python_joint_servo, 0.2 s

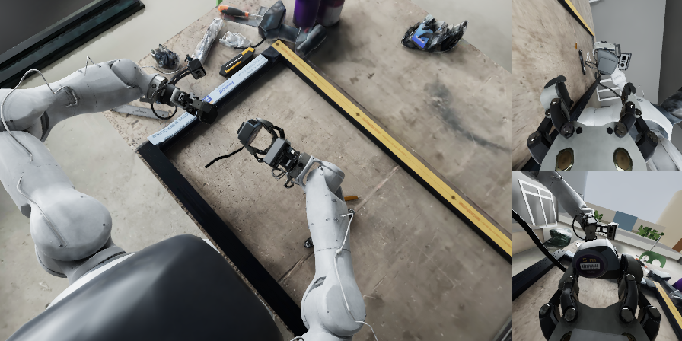R joints -15 -97 -1 -35 -59 -44 -52, 427 247 225, -23 96 18, 94 17 28, 69. L joints 24 -3 -2 -82 -81 -44 -66, 391 362 216, 42 -90 -11, -19 -20 96, 93. Camera 207 -10 945, 21 22 -95, 73 -68 0
right.servo_j([-0.261, -1.685, -0.010, -0.612, -1.032, -0.762, -0.907])
right.gripper.move(0.069)
left.servo_j([0.424, -0.051, -0.034, -1.423, -1.421, -0.772, -1.150])
left.gripper.move(0.093)

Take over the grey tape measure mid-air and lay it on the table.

right.gripper.move(0.028)
left.servo_j([0.439, -0.133, -0.029, -1.423, -1.474, -0.840, -1.135])
